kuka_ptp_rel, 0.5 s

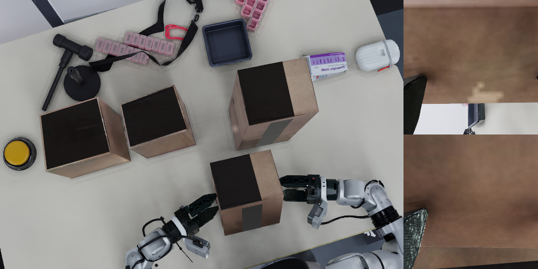R joints 3 -54 1 -10 -15 -57 20, 214 -91 151, 36 93 -11, 31 -1 95, 82. L joints -12 54 -11 -3 14 -58 -23, 232 66 152, 26 -96 -12, -31 4 -95, 82. Camera 200 105 1547, 14 -5 -99, -33 -94 0

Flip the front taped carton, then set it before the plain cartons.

R: PTP_REL {A1 -12.89, A2 -7.98, A3 21.55, A4 10.68, A5 27.44, A6 -7.63, A7 13.27}
L: PTP_REL {A1 -12.64, A2 6.24, A3 -23.36, A4 12.77, A5 -30.74, A6 -10.61, A7 -15.21}
